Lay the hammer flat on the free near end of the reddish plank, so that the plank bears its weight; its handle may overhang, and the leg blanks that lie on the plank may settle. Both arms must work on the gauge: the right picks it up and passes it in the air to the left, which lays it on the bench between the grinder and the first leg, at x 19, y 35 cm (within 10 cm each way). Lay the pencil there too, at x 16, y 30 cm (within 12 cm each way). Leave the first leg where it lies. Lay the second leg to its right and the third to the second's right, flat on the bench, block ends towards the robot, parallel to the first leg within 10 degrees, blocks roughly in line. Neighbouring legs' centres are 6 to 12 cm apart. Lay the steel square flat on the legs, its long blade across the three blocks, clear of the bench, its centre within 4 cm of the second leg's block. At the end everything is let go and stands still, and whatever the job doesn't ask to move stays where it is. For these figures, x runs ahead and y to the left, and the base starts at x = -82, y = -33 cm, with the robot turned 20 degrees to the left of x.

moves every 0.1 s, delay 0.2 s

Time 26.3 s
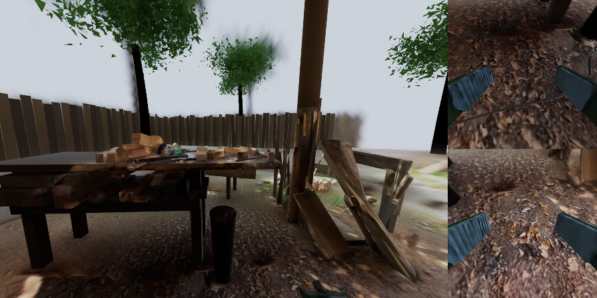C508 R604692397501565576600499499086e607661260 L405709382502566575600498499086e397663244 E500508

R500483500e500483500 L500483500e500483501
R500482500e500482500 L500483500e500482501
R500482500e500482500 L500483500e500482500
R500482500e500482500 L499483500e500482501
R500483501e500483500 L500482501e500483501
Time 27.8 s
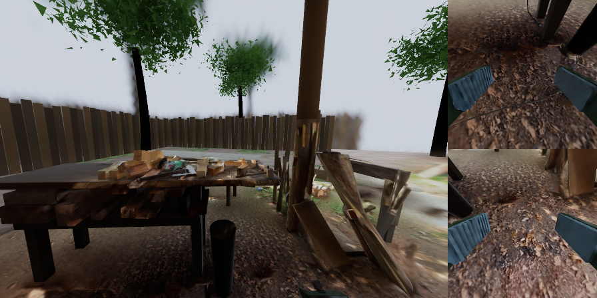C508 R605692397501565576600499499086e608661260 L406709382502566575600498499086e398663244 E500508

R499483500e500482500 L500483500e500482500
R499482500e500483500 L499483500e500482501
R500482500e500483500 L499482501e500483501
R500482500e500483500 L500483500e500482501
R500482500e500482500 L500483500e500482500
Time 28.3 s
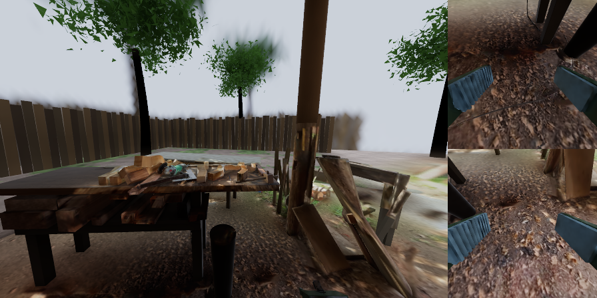C507 R606691399501565576600499500086e610659262 L408707382501566575600498500086e401662244 E500508

R500482500e500482500 L500483500e500482500
R500483500e500482500 L500483500e500482500
R500483500e500482500 L499482500e500482500
R500482500e500482500 L500482500e500483501
R500482501e500483501 L500483500e500483500
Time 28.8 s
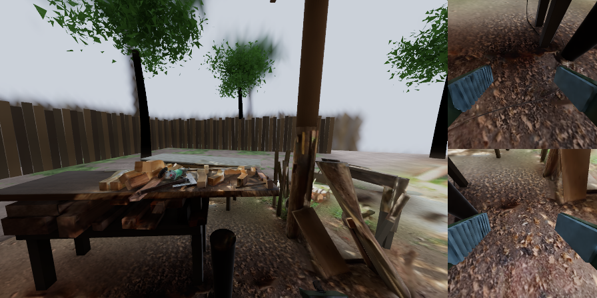C508 R603691397501565576600499499086e606660260 L404708382502566575600498499086e397662244 E500508

R500483501e500482500 L499483500e500483501
R500483500e500482500 L500483500e500482501
R500482500e500482500 L500483500e500482501
R500482500e500482500 L499483501e500482501
R500482500e500483500 L500483500e500482501
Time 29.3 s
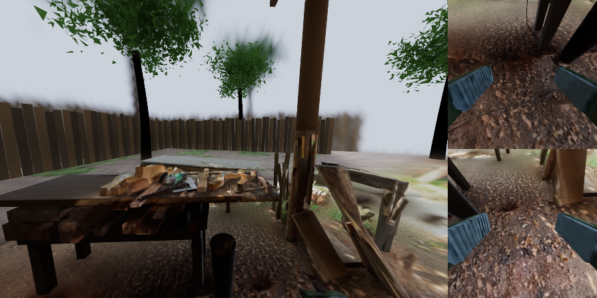C507 R605694397501565576600499499086e608663260 L406710382502566575600498499086e399665244 E500508

R500482500e500483500 L500482500e500483500
R500483500e500483500 L500483500e500483501
R500482500e500482500 L500483500e500482500
R500482500e500482500 L499483500e500482500
R500482500e500482500 L500482500e500482501
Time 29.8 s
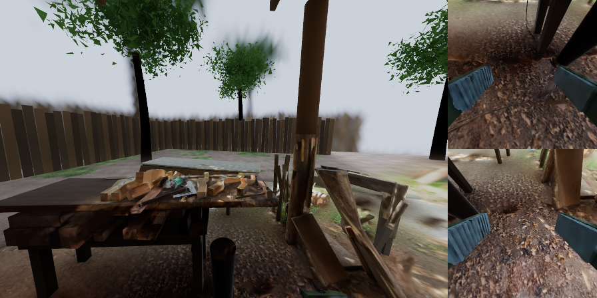C507 R604691398502565576600499498086e606660261 L405708384503566575600498499086e396662246 E500508

R500482500e500482500 L500482500e500482501
R500483500e500482500 L500483500e501482501
R500483500e500483500 L500483501e501483501
R500482500e500483500 L499482501e500483501
R500482500e500482500 L499483500e500482500
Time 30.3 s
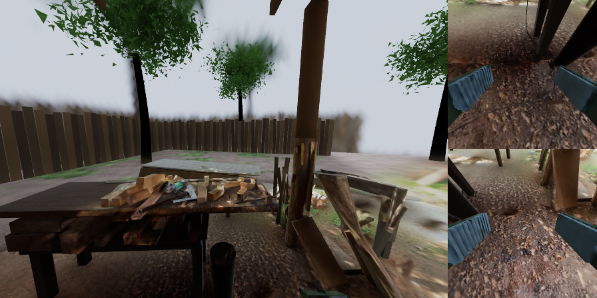C508 R601695398501565576600499499086e604663261 L402711383502566575600498499086e394666245 E500508

R500483500e500482500 L500483500e500482500
R500483500e500482500 L500482500e500482500
R500482500e500482500 L500483500e500482500
R500482500e500483500 L500483500e500482500
R500482500e500483500 L500482500e500483500
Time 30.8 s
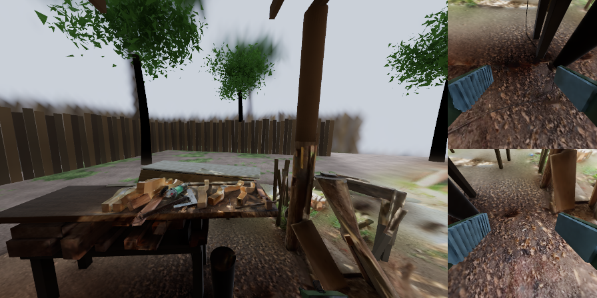C508 R604693396502565576600499498086e606661259 L405709383503567575600498498086e397664245 E500508

R500482500e500483500 L500482500e500482500
R500482500e500482500 L500483500e500482500
R500483500e500482500 L499483500e500482500
R500483500e500482500 L499483500e500482501
R500482500e500483500 L500483500e500482501
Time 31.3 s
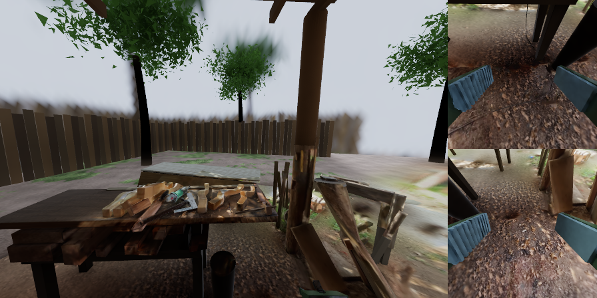C508 R606694397502565576600499498086e607663260 L407710385503566575600498498086e398665247 E500508

R500488500e500489500 L500488500e500489501
R500495500e500496500 L500496500e500495501
Re500498500 L500500500e500498501
Re500498500 Le500498501
Re500498500 Le500498501
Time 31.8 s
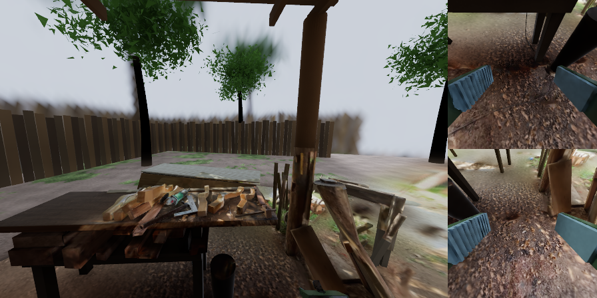C508 R604694395502565576600499497086e605663258 L405710383503566575600498497086e395665245 E500511

Re500498500 Le500498501
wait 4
E500661
E500661
E500614
E500543
E500507
hold
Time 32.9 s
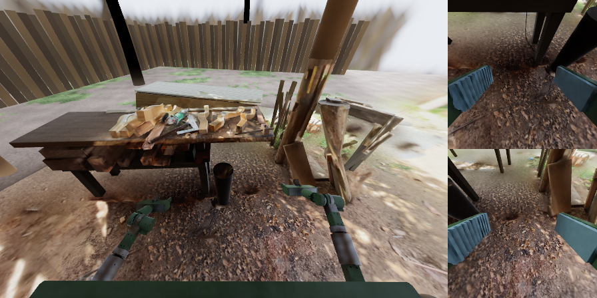C538 R605687391502565576600499498086e607656254 L406703378503566575600498499086e397658239 E500539

hold
R502497495500499500500 L497496496500501500500
R504495489499498500500 L495493492499502500500
R509491477498496499500 L490486481498504501500
R512486467497493499500 L485479472498506501500
R517482455496491499500 L479474463497509502500
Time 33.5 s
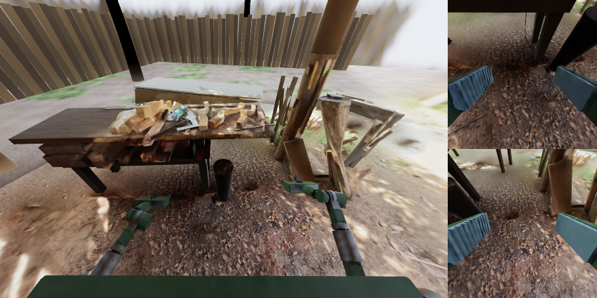C540 R604687387500566576600500500086e608657250 L403703373503567574600498498086e394659235 E500540

R521478447496490499500 L476469456496510502500
R522478445496490498500 L474468453496510502500
R522477444495490498500 L474467453496511502500
R522477444495489499500 L475467453496511502500
R522477444496489499500 L475467453496511502500
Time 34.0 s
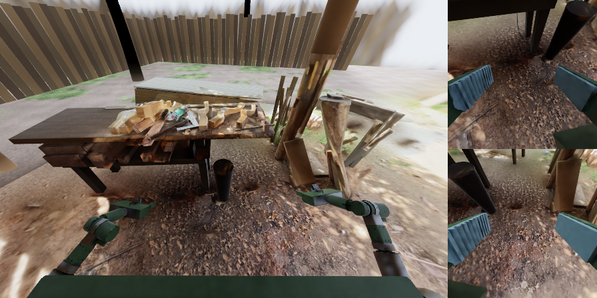C540 R613675359488571569598498519086e629652231 L392686350515571568598500479086e363648220 E500540

R522477444495490498500 L474467452496511503500
R522478444495490498500 L475467452496510503500
R521476444495489498500 L476467453495510502500
R520475445495489498500 L476466453495511502500
R520471447495488499500 L478463455495512502500
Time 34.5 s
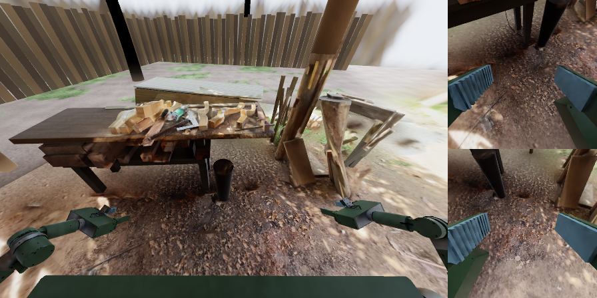C540 R624662329476577559592498539086e651636210 L378668325525577559592501460086e335621203 E500540

R518468448494488499500 L480461456495512502500
R516462452494489497500 L483457459495511502500
R514457455494489497500 L485454462494510502500
R511451463495490496500 L487449468495509504500
R508447468495491495500 L491445472496509505500
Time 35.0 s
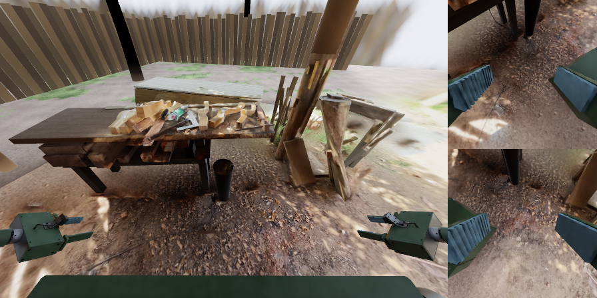C540 R633646304468582547582500557086e664617193 L367648304532582547582501442086e327597188 E500540

R505443476495490495500 L495442478496509505500
R502440482495490495500 L498440483495509505500
R491440492495490494500 L505441492495511505500
R482443500495490494500 L511441499495512506500
R469458514499502497500 L522453517499498503500
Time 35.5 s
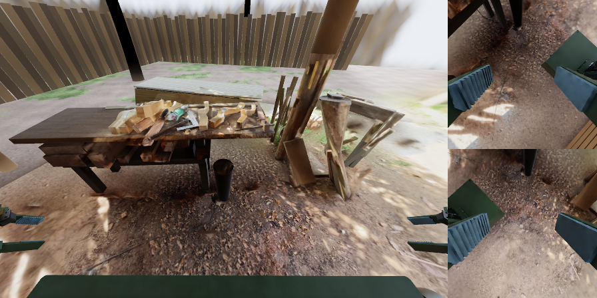C540 R636617288467589531569500572086e677598199 L363618288532589532570500429086e322592194 E500540

R457471526504514500500 L532464533504483499500
R452483532505514501500 L537478541506481498500
R450491535504512501500 L539488547506483499500
R449494536503512501500 L540491547505483499500
R449495536503512500500 L540491547505483499500
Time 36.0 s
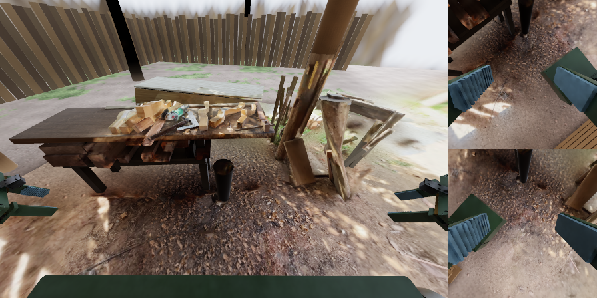C540 R615596299473589536578499562086e689563222 L379596303525589538582502442086e311574227 E500540

R449494536504512500500 L540492548506483499500
R449495535504512500500 L540492547506483498500
R449495535503512500500 L540492546505483499500
R448495535503512500500 L540493546504483499500e539462580
R448495535504512500500 L534494539504487499500e539474566
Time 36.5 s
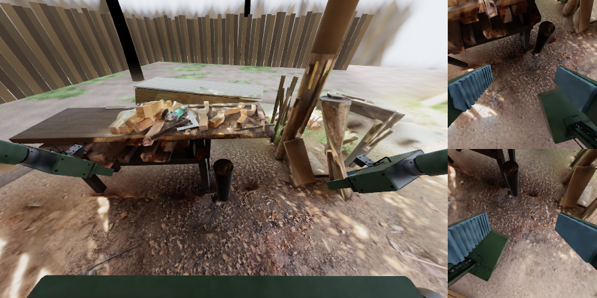C540 R587593319482586547592498539086e677520255 L400591329512583554597501476086e315550261 E500540

R448495535504512500500 L529497531503489500500
R448496535504512501500 L520496521502492500500
R448496535503512501500 L513498512501497500500
R456496529503510500500 L505499506
R463497524503509500500
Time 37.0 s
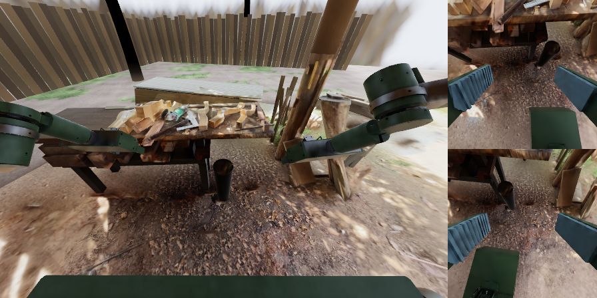C540 R562590337491582556599500516086e643496285 L414588346501580560600500498086e331536289 E500540

R475498516501506500500
R485499509500503500500
R494499504
Le501505503
Le501505503
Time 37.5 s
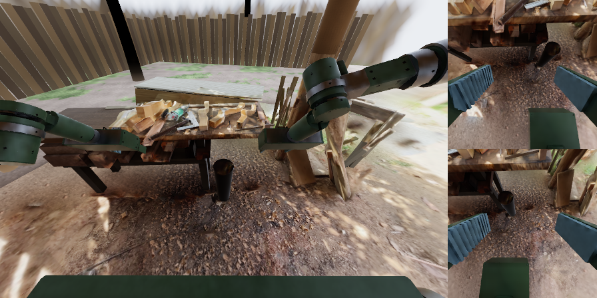C540 R545588349499580560600500501086e619492297 L415588347501580560600500499086e333535291 E500540

hold
hold
B505500500
B510500500
B515500500
B518500500
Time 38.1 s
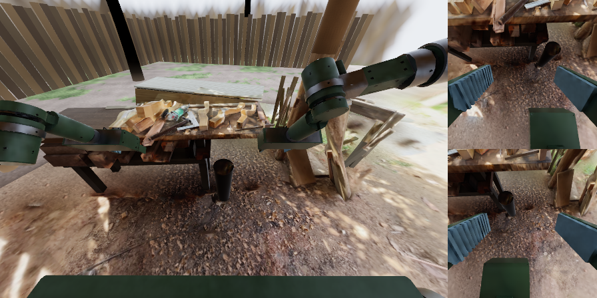C540 R544588349500580560600500501086e618492297 L415588347501580560600500499086e333536292 E500540

B519500500
B519500500
B519500500
B519500500
B519500500
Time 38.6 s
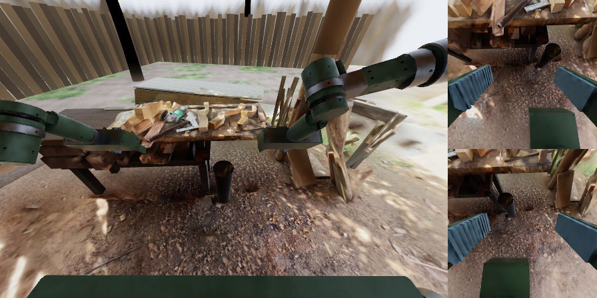C540 R546586353500580560600500500086e620490300 L417586351501580560600500499086e334534295 E500540

B519501500
B519501500
B519501500
B519501500
B519501500
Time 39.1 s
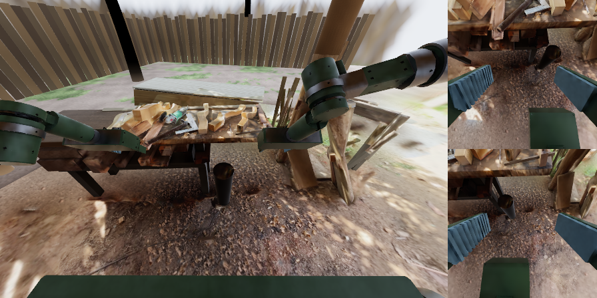C540 R541588354500580560600500500086e615492302 L411588353501580560600500499086e329536297 E500540

B519501500
B519501500
B519501500
B519501500
B519501500
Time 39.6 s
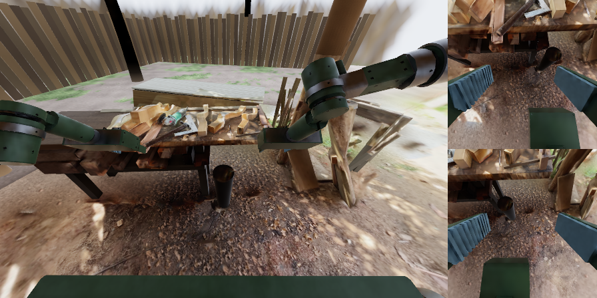C540 R547588353500580560600500500086e621491300 L418588352501580560600500499086e335536297 E500540

B519501500
B519501500
B519501500
B519501500
B519501500
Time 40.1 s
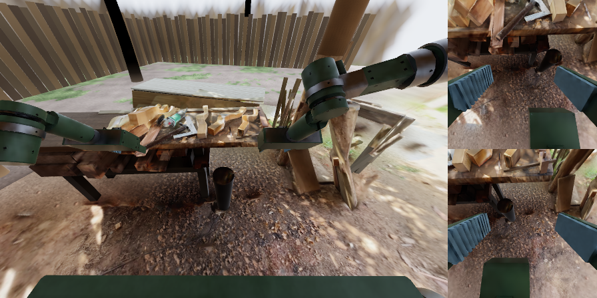C540 R546586352499580560600500501086e620490300 L417586349500580560600500500086e335534293 E500540

B519501500
B519501500
B519501500
B519502500
B519502500
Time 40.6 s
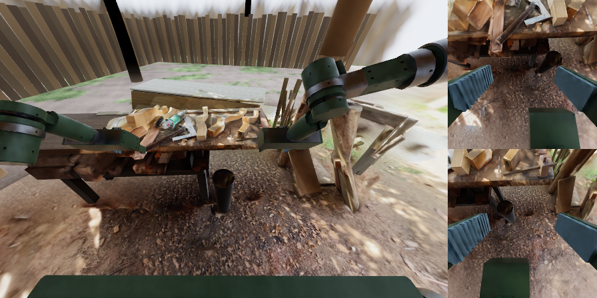C540 R546584352499580560600500501086e620488300 L417584349500580560600500500086e335532293 E500540

B519502500
B519501500
B519501500
B519501500
B519501500
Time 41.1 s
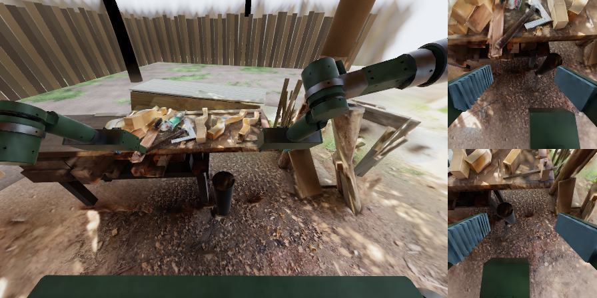C540 R543585354500580560600500499086e617489301 L414585353501580560600500498086e331533299 E500540

B519501500
B519501500
B520501500
B520502500
B520502500
